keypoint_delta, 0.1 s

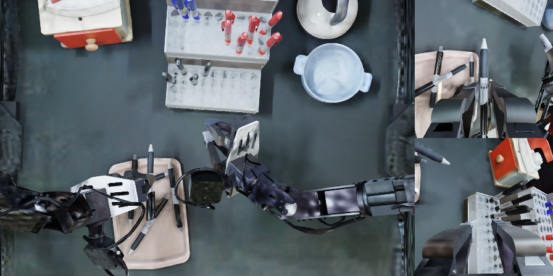R 9 714 31, -61 56 56, 10 -64 76, 20. L -103 734 -60, 56 82 11, 81 -57 13, 9. Camera 852, 1 100 2, 100 -1 0

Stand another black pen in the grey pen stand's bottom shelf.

R500495482507510490494513481 L492497515510488499529481496
